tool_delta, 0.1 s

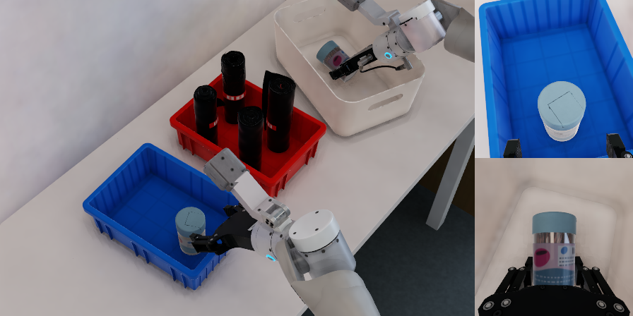R 215 1015 1062, -41 80 44, 73 0 68, 44. L -39 919 611, -55 63 55, 70 0 71, 66. Camera 1048, 0 78 63, 100 0 0

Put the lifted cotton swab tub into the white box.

R500501500500499500521 L496501527500500500501
